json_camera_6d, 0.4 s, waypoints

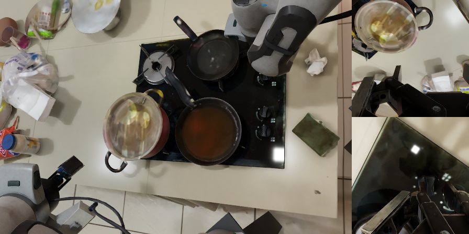R 287 -196 934, 40 20 90, 43 82 -37, 32. L -261 140 712, 7 -16 99, -69 71 16, 88. Camera 963, -40 -20 -90
{"right": {"position": [0.287, -0.196, 0.934], "rotation": [0.808, -0.538, -0.242, 0.434, 0.820, -0.373], "gripper": 0.032}, "left": {"position": [-0.261, 0.140, 0.712], "rotation": [0.723, 0.688, 0.061, -0.688, 0.709, 0.159], "gripper": 0.088}}

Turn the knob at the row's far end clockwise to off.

{"right": {"position": [0.287, -0.198, 0.946], "rotation": [0.809, -0.532, -0.251, 0.426, 0.824, -0.374], "gripper": 0.032}, "left": {"position": [-0.261, 0.140, 0.712], "rotation": [0.723, 0.688, 0.061, -0.688, 0.709, 0.159], "gripper": 0.088}}
